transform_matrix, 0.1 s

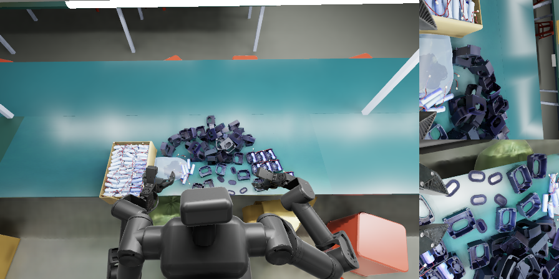R 355 -267 150, 33 44 -83, 93 -32 20, 44. L 381 229 230, 82 -10 -56, -15 -99 -3, 108. Camera -93 -23 1317, 52 0 -86, -1 -100 -1
right matrix: 0.176 0.927 0.333 0.355 0.839 -0.317 0.441 -0.267 0.515 0.202 -0.833 0.150; gripper: 0.044
left matrix: 0.549 -0.146 0.823 0.381 -0.106 -0.989 -0.104 0.229 0.829 -0.030 -0.558 0.230; gripper: 0.108

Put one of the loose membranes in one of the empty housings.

right matrix: 0.065 0.969 0.237 0.351 0.890 -0.164 0.425 -0.257 0.451 0.183 -0.874 0.135; gripper: 0.043
